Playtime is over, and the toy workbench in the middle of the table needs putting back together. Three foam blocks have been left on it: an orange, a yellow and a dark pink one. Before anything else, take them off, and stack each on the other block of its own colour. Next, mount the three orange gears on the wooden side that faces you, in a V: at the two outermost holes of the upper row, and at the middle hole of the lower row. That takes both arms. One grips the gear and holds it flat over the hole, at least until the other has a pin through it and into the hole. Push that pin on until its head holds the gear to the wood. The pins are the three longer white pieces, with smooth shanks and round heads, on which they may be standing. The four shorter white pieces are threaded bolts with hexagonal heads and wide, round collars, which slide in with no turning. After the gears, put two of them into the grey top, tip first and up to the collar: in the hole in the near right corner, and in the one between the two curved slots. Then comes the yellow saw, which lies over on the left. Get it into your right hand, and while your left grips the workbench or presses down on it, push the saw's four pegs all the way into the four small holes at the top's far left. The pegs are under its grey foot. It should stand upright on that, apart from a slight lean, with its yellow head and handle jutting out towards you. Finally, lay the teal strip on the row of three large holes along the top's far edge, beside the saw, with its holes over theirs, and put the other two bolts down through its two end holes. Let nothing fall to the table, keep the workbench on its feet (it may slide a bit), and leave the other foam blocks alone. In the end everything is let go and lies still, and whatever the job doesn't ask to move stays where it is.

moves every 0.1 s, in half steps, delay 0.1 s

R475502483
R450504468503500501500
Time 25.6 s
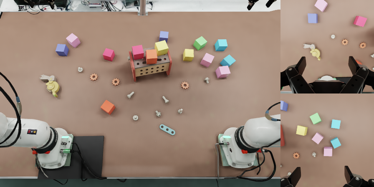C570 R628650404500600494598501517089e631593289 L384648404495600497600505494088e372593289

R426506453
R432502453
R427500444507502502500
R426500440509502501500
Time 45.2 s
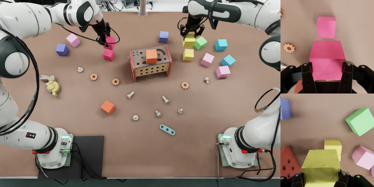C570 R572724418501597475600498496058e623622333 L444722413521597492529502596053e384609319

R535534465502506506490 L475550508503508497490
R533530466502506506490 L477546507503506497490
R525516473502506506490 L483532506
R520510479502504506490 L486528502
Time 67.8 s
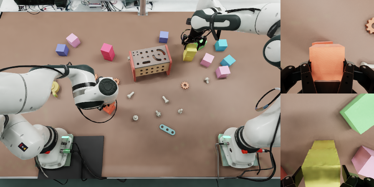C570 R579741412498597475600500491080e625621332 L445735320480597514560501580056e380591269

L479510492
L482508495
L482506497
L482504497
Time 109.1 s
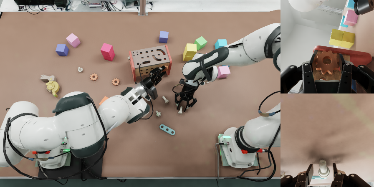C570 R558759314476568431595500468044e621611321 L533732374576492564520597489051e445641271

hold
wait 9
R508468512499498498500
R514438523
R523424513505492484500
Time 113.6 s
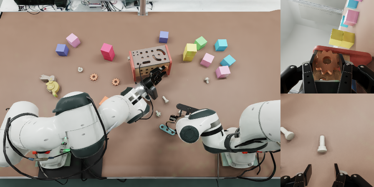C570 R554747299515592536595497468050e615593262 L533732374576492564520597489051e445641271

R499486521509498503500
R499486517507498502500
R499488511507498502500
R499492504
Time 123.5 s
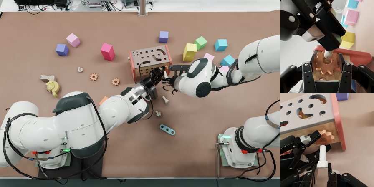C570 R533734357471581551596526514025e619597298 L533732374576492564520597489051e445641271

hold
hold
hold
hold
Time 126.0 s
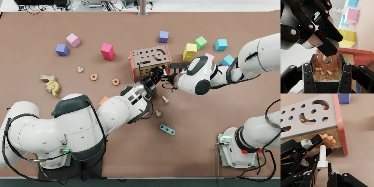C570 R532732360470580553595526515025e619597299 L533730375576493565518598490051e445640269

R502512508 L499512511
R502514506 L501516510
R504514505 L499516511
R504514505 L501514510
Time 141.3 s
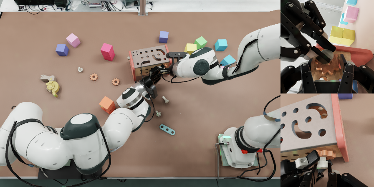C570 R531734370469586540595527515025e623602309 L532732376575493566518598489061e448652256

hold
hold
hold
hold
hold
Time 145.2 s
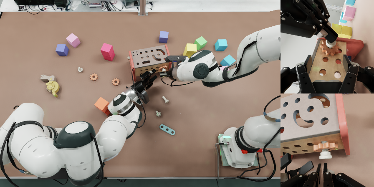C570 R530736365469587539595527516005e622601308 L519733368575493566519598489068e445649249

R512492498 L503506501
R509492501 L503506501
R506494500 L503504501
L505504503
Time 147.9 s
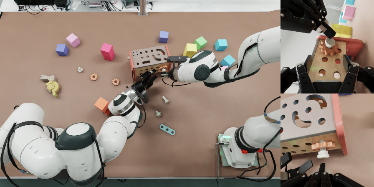C570 R532735364470586541595526515000e622600306 L520734368575493566518598489068e445650248

hold
R501500502
R502500506
R501500508
R501502510
R499502511
R499504509
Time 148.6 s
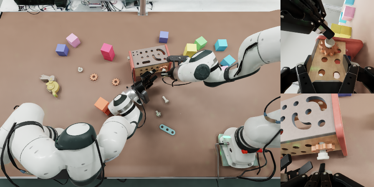C570 R532734365470586541595526515000e622600306 L520734368575493566518598489068e445650248

R500504506
R499504504
R499504504
R499502504
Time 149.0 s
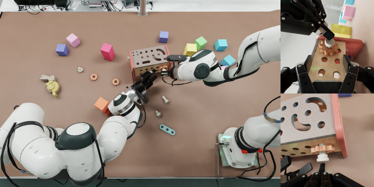C570 R532735366470586541595526515000e622601307 L520734368575493566518598489068e445650248

R500502506
R500502506
R500504506
R500504506
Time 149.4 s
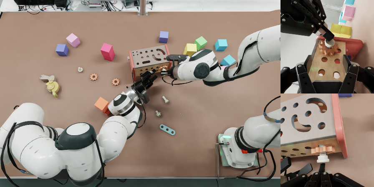C570 R532735367470586541595526515000e622601307 L520734368575493566518598489068e445650248

R500502506
R500500506
R500500506
R500498506
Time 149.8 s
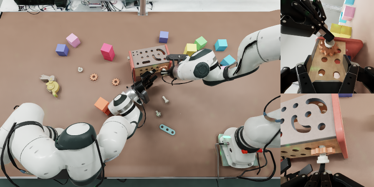C570 R531735367470586541595526515000e622601308 L520734368575493566518598489068e445650248

R500498506
R500498506
R501498508
R502498508
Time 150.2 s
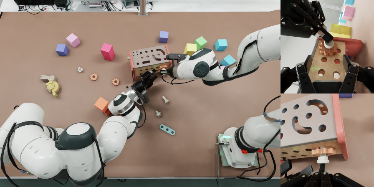C570 R531734368470586541595526515000e622601308 L520734368575493566518598489068e445650248

R502498508
R502498506
R500496506
R500496506
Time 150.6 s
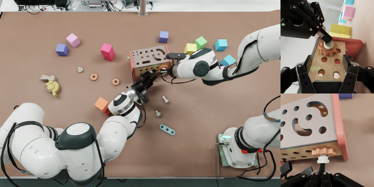C570 R531734369470586541595526515000e622601308 L520734368575493566518598489068e445650248

R502496506
R502496506
R502496506
R502496506
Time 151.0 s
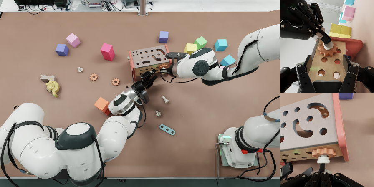C570 R531733369470586541595526515000e622601308 L520734368575493565518598489068e445650248

R502496506
R503498503
R503498503
R505498503
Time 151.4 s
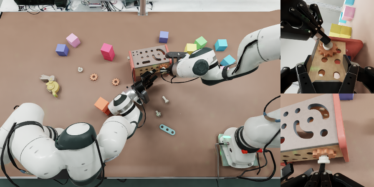C570 R530733370470586541595526515000e622601308 L520734368575493565518598489068e445650248

R505498503
R505498503
R505498503
R505498503
R503498501
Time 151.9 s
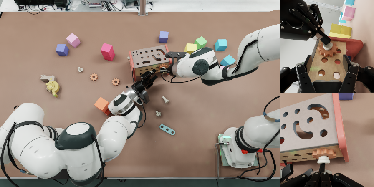C570 R531733370470586541595526515000e622601308 L520734368575493566519598489068e445650248

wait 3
L486486477
L474470454499498498500
L469464445499496496500
L459446438492488490500
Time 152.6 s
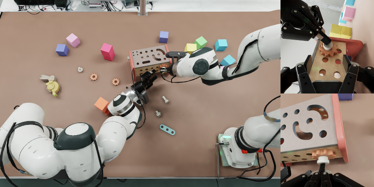C570 R531733370470586541595526515000e622601308 L519733366575493565519598488068e444648247

L451430438487480481500
L451430453489478480500
L444430464486472475500e447410486
L434432479483466472500e448410496
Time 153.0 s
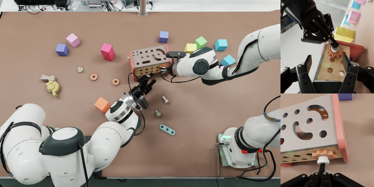C570 R531733370470586541595526515000e622601308 L515726357571491570528595484068e439638242

R498482475499502503500 L427438490481462468500
R495462453496502506500 L426446492481462466500
R497458453 L443462491486470475500
R481448460496504508500 L447470492486474477500
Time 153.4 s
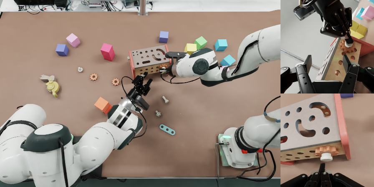C570 R528731366468587538595529513000e622600306 L506717356555489583546587481068e433627243

R464442472493508511500 L448474494489474478500
R446440477489508512500 L446476495488472477500
R432442486488508514540 L448478494490472476500
R426448492487508517540 L448480494490472476500
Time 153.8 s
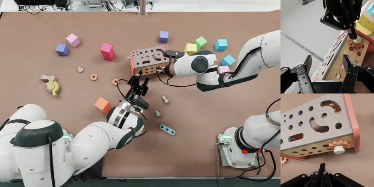C570 R522724363466587534594534508001e621598301 L500715356545489589556581481068e430623244

R420450501487510517540 L448480494490472476500e478472509
R437462508490508514540 L458484495492480482500e482476508
R427464507486508515533 L458488495492478482500
R416466508482508516521 L451492499489476480500
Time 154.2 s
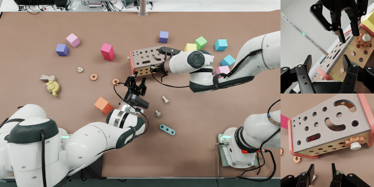C570 R513717362462587532592540501046e621597300 L495712355535489593566574484068e427619245

R402462509476508518508 L448494500488472477500
R416470508480506517500 L458496501492478482500
R411470506478506518500e498534564 L458498501491478480500
R407470505478508518500e491536564 L454500500491476478500
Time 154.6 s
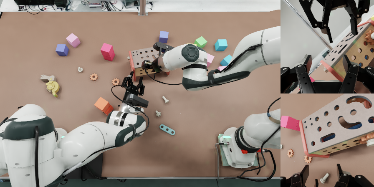C570 R503711362457586527589546493061e622600306 L489712355523491597574567489068e425617246

R398464502476508518500 L448502500489472474500
R412472501482506514500 L460502500493478477500
R410472502480508515500 L462504500492478475500
R406472503478508516500 L460508500491476473500
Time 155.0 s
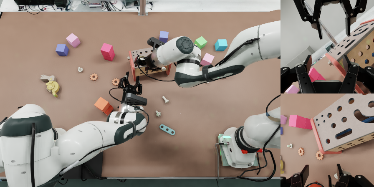C570 R493707362453586522585550487061e621603311 L483712356513494599579561493068e424615247

R398466504476510516500 L456510502491474471500
R415474502479510513500 L468506500493478477500
R411476504477510514500 L468508500492478475500e501496515
R407474505475512514500 L466512500491476473500
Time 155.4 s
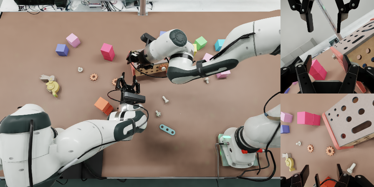C570 R481701362448584516582554479061e618608317 L477713356502497600585553500068e424614249

R397470506473514515500e453550545 L460516500491472471500
R415480504477512512500e457542535 L471512501494476477500
R411482506477512512500 L471514501494476477500
R410480508477512512500 L470518499494474475500
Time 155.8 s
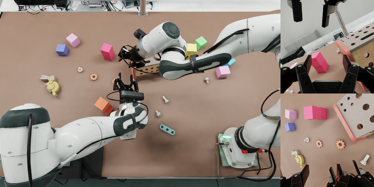C570 R470695362443582509577557470061e614612321 L472714357491502600589545507068e424613252

R401476511475514512500 L466524498493472471500
R418486512480512509500 L476520497494478477500
R413488511478514509500 L476522497494478477500
R409488511475514508500 L472528499494474475500
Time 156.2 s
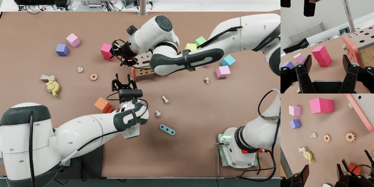C570 R460689362439579504573558463061e609617324 L467717357481506598591537516068e424613253

R401482511471516509500 L470532497493472471500
R417490510477512507500 L479528499494478477500
R440504511483510506500 L475538500493472473500
R463518510488508502500 L468550500489466468500
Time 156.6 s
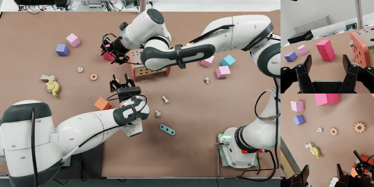C570 R450684362436577500569557456061e604621326 L463719358471511595592531524068e425613255

R478524511491508499500 L465562503488458462500
R486524509493508498500 L467570509487456460500
R485522507495508497500 L473576513489454459500
R487520504495508497500 L475582514491454459500
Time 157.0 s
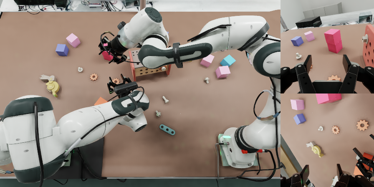C570 R449685363435576498568557454061e602624327 L455726358454525585589518542068e426614260

R487518504496506499500 L483590520491454461500e546544540
R489514504 L490594522493458465500
R493508504 L500582519498468473500
R499502504 L504576520500474479500
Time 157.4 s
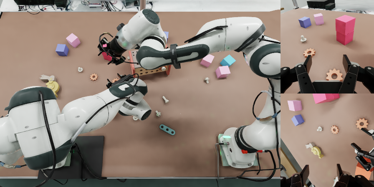C570 R447687363436577498567555451061e601625327 L450735361442539572580509559068e428615266

R501498504 L509568516503478482500
R503498503 L513564513503482484500
R503498501 L515560514504484486500
L513556513505486488500
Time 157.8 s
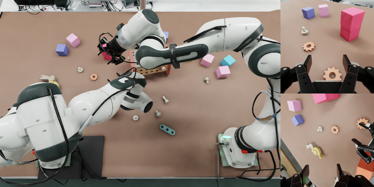C570 R446687363436576498567555450061e600626328 L449740364439543566575506566068e431618270

L512552511503486489500
L512550511503488491500
L512550511503488491500
L512550511503488491500
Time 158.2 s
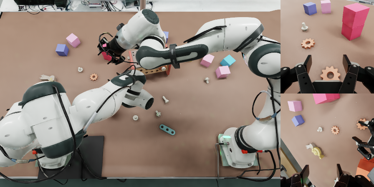C570 R447687364436577499567555451061e600626328 L449743366437545563572504569068e433620272

L513546506503490491500
L514540504504492492500
L515536499504494494500
L515532499504496494500
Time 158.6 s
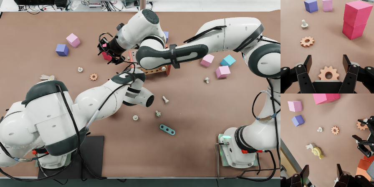C570 R447687364436577499567555451061e600626328 L449744367436546562571503571068e434622273

R504498499 L514532498504496494500
R503500497 L512532498504496494500
R503500497 L509528501505496496500
R503500497 L505522503
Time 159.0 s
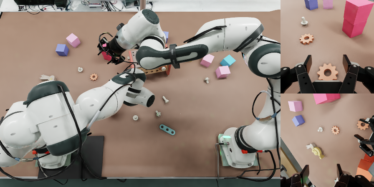C570 R446687364436576499567556451061e600626328 L450747366437548561570501572068e435623273

R504500499 L503512503
R504500499
R504500501 L500496500
R504500501 L499492498
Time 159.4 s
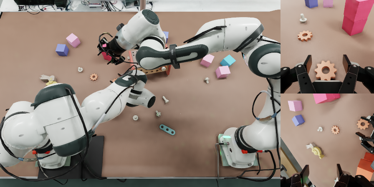C570 R446687363436576499567556451061e600626328 L451750367436547561569500572068e437626272

R504498501 L497490499
L496490499
L495492497
L495494497
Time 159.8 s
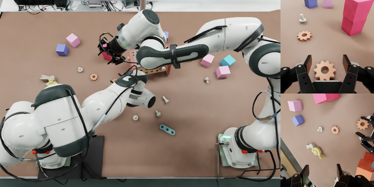C570 R447687363435576498567556451061e601625328 L451749367436546562569500572068e437626272

L494496496
L496496495
L496496495
L494498496
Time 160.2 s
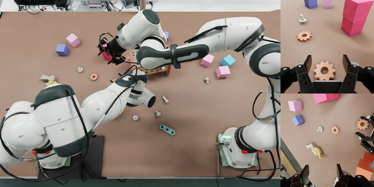C570 R447687363436576499567556451061e601625327 L451749367436546562569499572068e437626272

L494498496
L495500497
hold
hold
